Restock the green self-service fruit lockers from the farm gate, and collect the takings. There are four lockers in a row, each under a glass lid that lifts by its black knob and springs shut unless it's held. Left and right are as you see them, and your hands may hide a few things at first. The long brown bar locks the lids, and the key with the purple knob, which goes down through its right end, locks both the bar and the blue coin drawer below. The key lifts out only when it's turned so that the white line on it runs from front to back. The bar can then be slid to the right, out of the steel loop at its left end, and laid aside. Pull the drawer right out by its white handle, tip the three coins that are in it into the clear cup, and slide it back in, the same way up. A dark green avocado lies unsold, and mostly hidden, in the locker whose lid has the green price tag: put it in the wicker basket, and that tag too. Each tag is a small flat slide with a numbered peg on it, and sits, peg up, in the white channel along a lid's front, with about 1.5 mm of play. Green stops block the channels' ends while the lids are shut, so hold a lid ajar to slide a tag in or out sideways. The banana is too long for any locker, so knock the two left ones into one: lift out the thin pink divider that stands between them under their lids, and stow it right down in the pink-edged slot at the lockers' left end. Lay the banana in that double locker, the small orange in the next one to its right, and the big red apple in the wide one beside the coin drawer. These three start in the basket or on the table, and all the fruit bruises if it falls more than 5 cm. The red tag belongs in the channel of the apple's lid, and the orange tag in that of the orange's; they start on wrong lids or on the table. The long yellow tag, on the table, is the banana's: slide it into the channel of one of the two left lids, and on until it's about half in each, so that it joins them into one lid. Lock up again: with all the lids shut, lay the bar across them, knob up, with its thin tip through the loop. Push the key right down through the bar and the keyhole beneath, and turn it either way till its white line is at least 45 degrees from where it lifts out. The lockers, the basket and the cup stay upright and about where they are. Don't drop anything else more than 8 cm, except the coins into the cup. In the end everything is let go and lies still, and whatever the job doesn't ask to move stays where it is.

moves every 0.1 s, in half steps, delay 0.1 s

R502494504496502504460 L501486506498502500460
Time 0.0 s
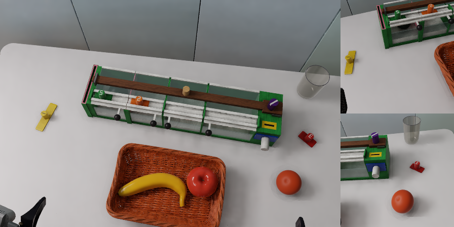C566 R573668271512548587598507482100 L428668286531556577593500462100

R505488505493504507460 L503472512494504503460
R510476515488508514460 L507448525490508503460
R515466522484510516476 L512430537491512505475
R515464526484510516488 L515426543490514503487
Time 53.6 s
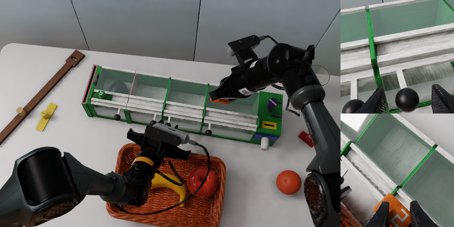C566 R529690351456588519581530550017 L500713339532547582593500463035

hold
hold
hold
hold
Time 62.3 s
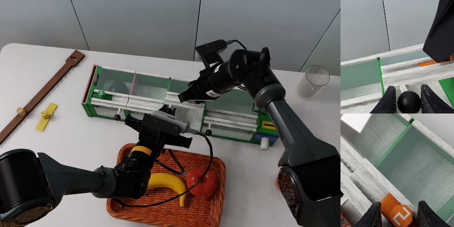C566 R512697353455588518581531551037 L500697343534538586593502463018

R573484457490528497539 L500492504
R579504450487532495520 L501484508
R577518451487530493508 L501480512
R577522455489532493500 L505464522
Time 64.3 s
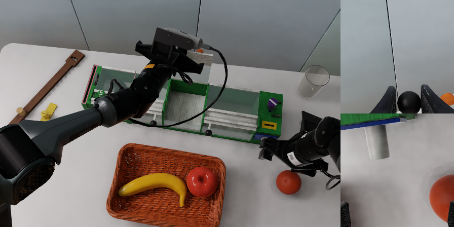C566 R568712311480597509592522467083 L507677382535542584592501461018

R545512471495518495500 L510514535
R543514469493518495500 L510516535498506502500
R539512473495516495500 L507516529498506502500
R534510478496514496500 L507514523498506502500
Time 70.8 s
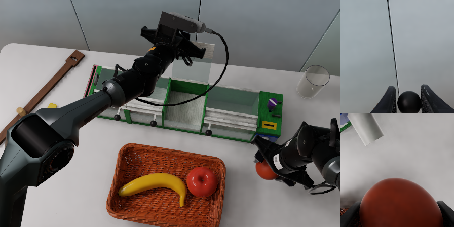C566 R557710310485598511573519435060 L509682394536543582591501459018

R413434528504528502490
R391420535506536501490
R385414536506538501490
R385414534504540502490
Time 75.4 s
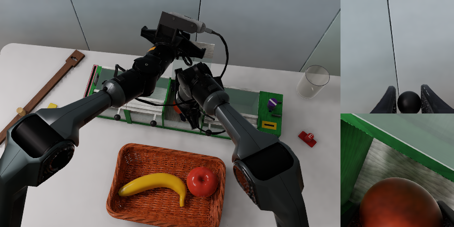C566 R508723358494597524527525407059 L509682394536543582591501459018

hold
R500500498498500500514
R500500498498500500510
R502500498498500500506
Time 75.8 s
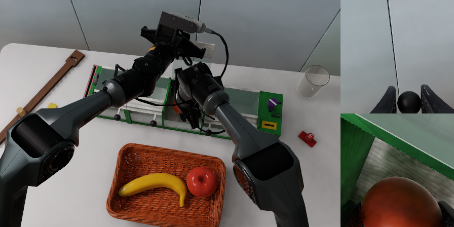C566 R508722359494597525527526407069 L509682394536543582591501459018

R502504496
R502504496
R500504496
R501494494
R501484492
R504458479498498500500
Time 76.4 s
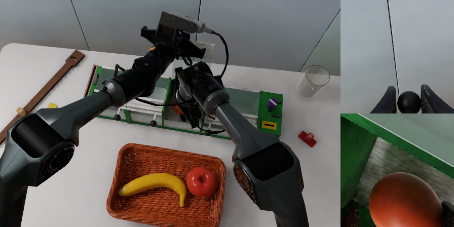C566 R508722358494597524527525407069 L509682394536543582591501459018

R505432471500496500500
R503440475
R507446461502492498468
R512454444501488494468
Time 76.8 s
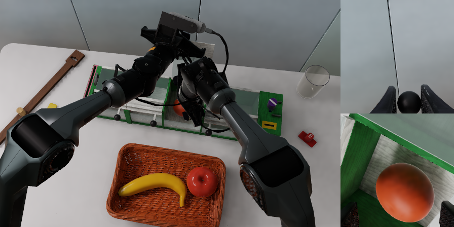C566 R510713356493597525527526407063 L509682394536543582591501459018

R514454434501486494481
R514452430503484492500 L499498492
R516454428505482491500 L498494486
R517456425507480491500 L496490480
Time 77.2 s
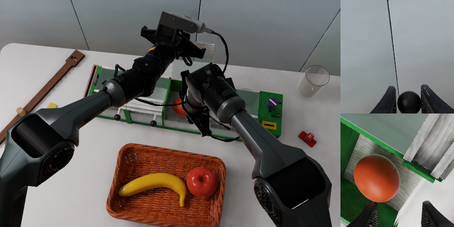C566 R513705343496597524533524409038 L509681393537543582591501459018

R512468446505484495500 L498492482
R520472449507482493500 L494486464
R530472446507478491500 L492482447498500500500
R534472446507476489500 L491480441
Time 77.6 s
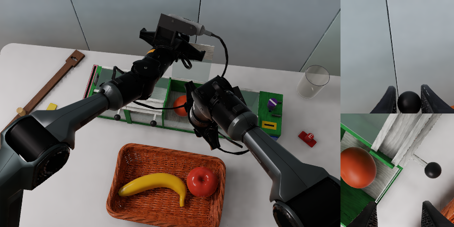C566 R518699334497597525540524412038 L508679388537544582591501459018

R549478456509472487500 L490486431
R562486466510468485500 L489490421
R562494477511470487500 L489494427498498498500
R571498484510468485500 L489502427
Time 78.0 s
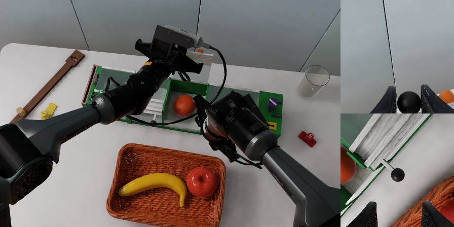C566 R526696326499596528554524419038 L506677377537544582591501459018

R579498485512466484500 L487508423
R575498487510468485500 L489510427
R577498489510466483500 L490520429
R579498489510464483500 L490526429
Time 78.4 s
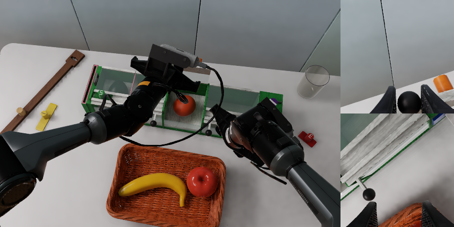C566 R539696323501595531567523430038 L504678366536545582591501459018

R575498487510466485500 L490528433
R577500487512466482500 L490538435498500496500
R579500487512464482500 L490544435
R573500489510466483500 L491544441
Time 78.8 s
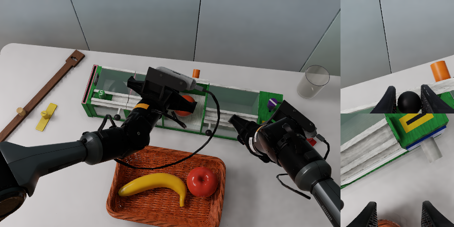C566 R550696321502594535578520441038 L503682356536545582591501459018

R575498489510466483500 L491552445
R577498487510466483500 L492560449
R567500486511468487500 L495554456
R567500486511468487500 L496560464499498494500
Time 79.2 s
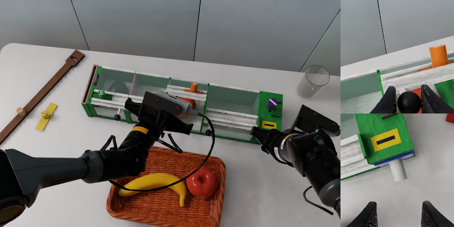C566 R565696318504592540590514458038 L501693345536547581591500459018

R569500486511468487500 L496566468501498494500
R557498491509472487500 L497552476503498494500
R557506501509472487500 L500554484503498494500
R559514509511472487500 L501556490505498493500
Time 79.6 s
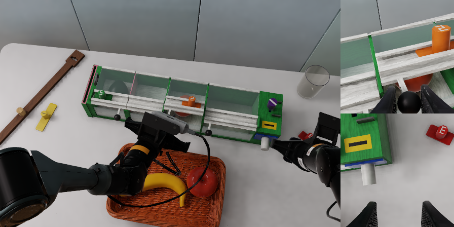C566 R575696316503590543595511470038 L500704340536549580591500459018

R546514511509478489500 L501540494505498493500
R539530526507480491500 L500522498505498493500
R539546540505484493500 L500510500505498493500
R542554547505484491500 L500510500503498494500
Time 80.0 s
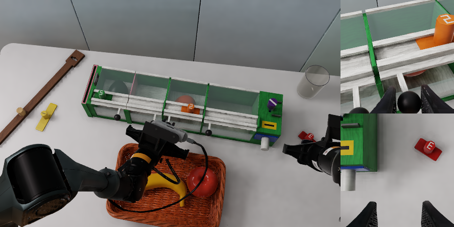C566 R583700318502588547598507483038 L499713339536548580591500459018

R544556551505484491500 L500504500503498494500
R545554557505486491500 L500500500501498494500
R547552559507486491500 L500500500499498494500
R536536546507490493500 L500500500499498494500
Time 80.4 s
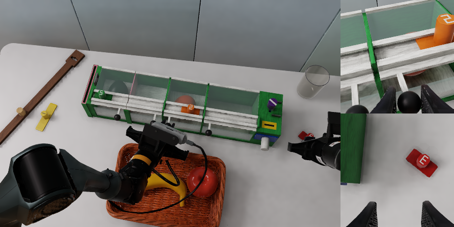C566 R590710325500588547600504491038 L499713339537546581591500459018

R531532539505492493500 L500500500499498494500
R528528535505494493500 L500500500499498494500
R528528533503494494500 L500500500499498494500
R526524529503496494500
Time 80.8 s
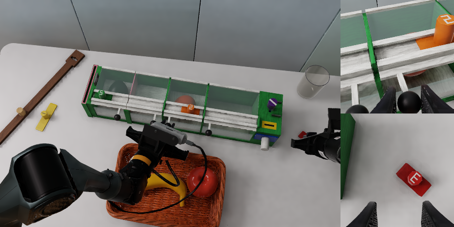C566 R593715330500587549600503495038 L499713339537546581591499459018

R523520525503496494500
R519518522504496496500
R514512516
R514510514
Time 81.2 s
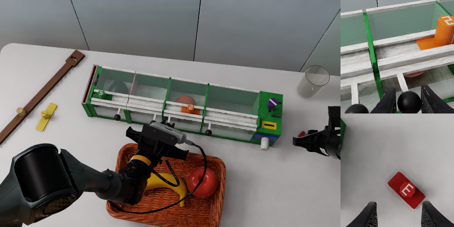C566 R596718333500587550600502498038 L499713339537545581591498460018

R514510512
R516512514502498496500
R516514514501498494500
R514510512
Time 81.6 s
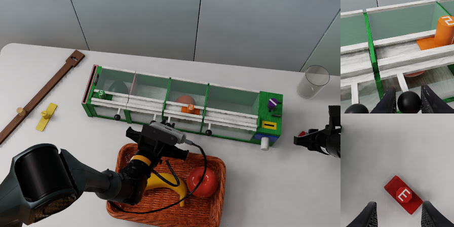C566 R597720335500587550600501499038 L499713339537545581591497460018

R511506509
R509504507
R507502505
R507502505
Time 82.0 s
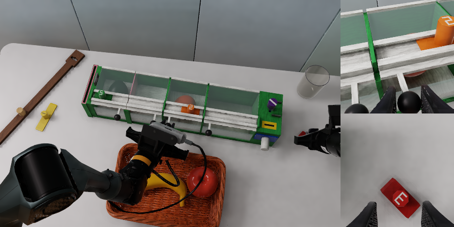C566 R597720335500587550600500499038 L499713339537545581591497460018

R507502505
R505502505
R502502504
hold
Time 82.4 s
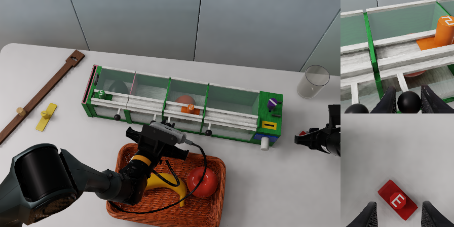C566 R598721336501586550600499499038 L499713339537545581591497460018

hold
hold
L500500500500500502519
L500500500500500502519
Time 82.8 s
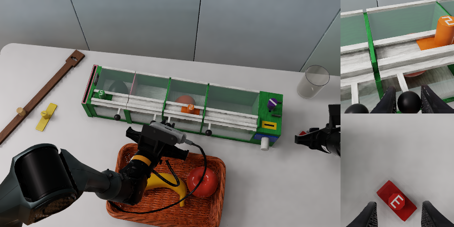C566 R598721336501586550600499499038 L499713339537545581591497460020

L500498500500500502512
L500496502
L500496502
L500496502
R500506502502500500493 L497484490
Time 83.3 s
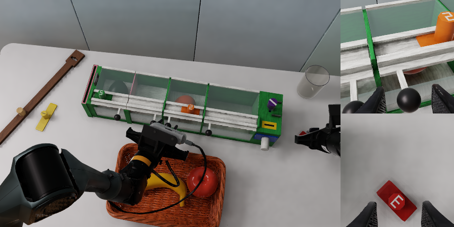C566 R598721336501586550600499499038 L499714339537546581591498459035

R498512502502500502493 L493474479
R497528506 L502454462495502493500
R495540507 L510440450490504487500
R495546507 L537442457484506480500
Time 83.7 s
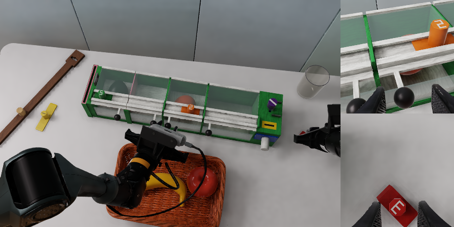C566 R598723337501586552600500499031 L500709336538546580591496459035

R497544506 L558450465479508474500
R496532504 L558466477479506478500
R494522503 L569484484479508472500
R492516503498498500500 L577500485476508469500
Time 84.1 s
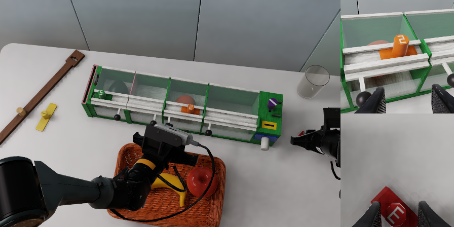C566 R599730338502586551600500497031 L508702330547550573588479458035

R492510503 L567508488481506472500
R492506501 L562524495484506480500
R492502501 L557530501486506484500
R492500501 L553532504488506485500
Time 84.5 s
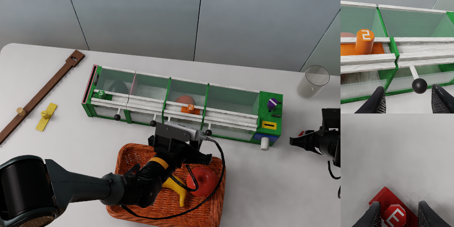C566 R599731338502586551600500498031 L517704329554550568584465459035

R492500501 L540528511493504489500
R492500501 L528524519497500492500
R494500501 L521518522
R494500501 L516512520
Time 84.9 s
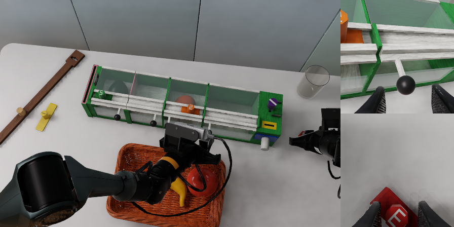C566 R598731338501586551600499498031 L524710330558550564581459459035

L512508519
L510504515
L510504515
L510506515
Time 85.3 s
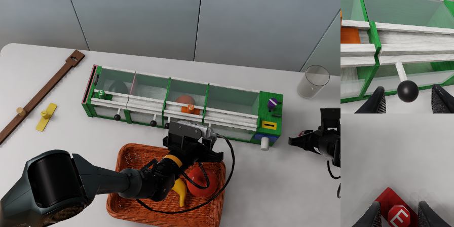C566 R598731339501586551600499498031 L526712332558550564581459459035

L510508517
L508504513
L503500510
L503496508
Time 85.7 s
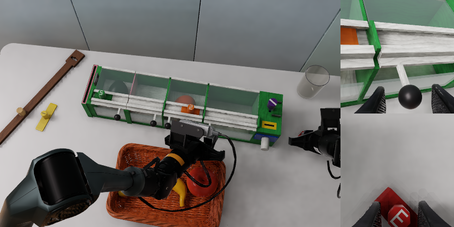C566 R598731339501586551600499498031 L527714333558550564581459459035

L503496506
L503496506
L501498506
L501498506
L500498504
hold
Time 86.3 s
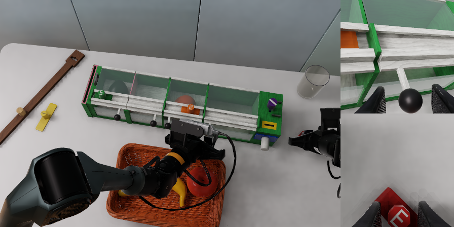C566 R598731339501586551600499498031 L527713334558550565581458459035

hold
hold
R500500500500500500480 L500500500500500500476
R500500500500500500480 L500500500500500500476
R500500500500500500489 L500500500500500500486
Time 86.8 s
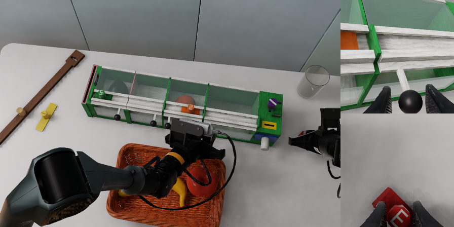C566 R598731339501586551600499498017 L527713334558549565581458459018

R500500500500500500495 L500500500498500500494
R500500500500500500495 L498500500498500500494
R500500500500500500495 L500500500500500500494
R500494500500500500505 L500490500500500500504
R500490500 L500480500502500500500
R498470502500498500500 L502462502506500499500
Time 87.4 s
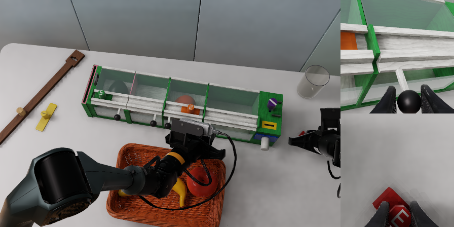C566 R598731338501587550600500498017 L527713334558550564581458459018

R498454504502496500500 L502444504510500499500
R495428507500486504500 L503442506512500499500
R493412505496478504500 L503444506512500499500
R494430501495482505500 L503458506510500499500
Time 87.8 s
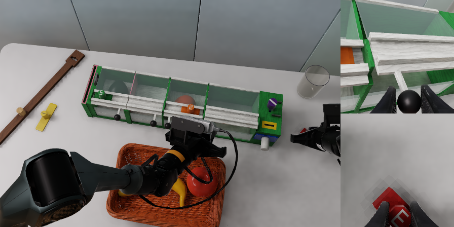C566 R596722340496587550600501506017 L527708334558548566581459458018

R499430494490480503500 L502470504508500499500
R501426490488476503500 L502480502506500499500
R501420490488474503500 L502482502506500499500
R483420492486470504500 L502482502506500499500
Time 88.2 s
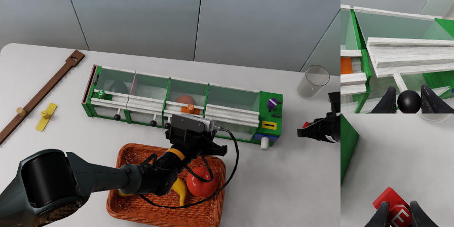C566 R595713339489589544599504516017 L527706335558547566581459458018

R463426494487466506500 L502482502506500499500
R465446494489474505500 L502484502
R445466498491476505500 L502488500
R428482502491476505500 L502492500
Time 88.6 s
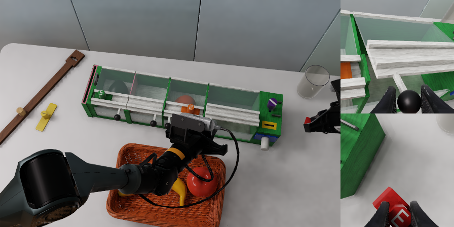C566 R591703339480591536595508532017 L527705335558546567581459457018

R412488508491474505500
R436492506493480505500
R442500505493482505500
R446502504493484505500
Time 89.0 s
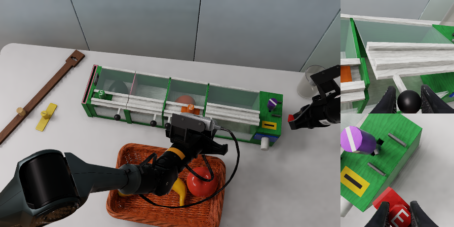C566 R579701340473592528589512544017 L527704335558545567581460457018

R444502505493484505500
R448502504492486503500
R460502503494490503500
R470502502496492502500
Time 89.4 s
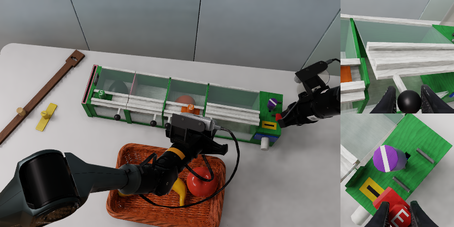C566 R571701341470593524585514551017 L527704335558545567581460457018

R476502501496494502500
R478502501496494502500
R478500501496494502500
R478500501496494502500
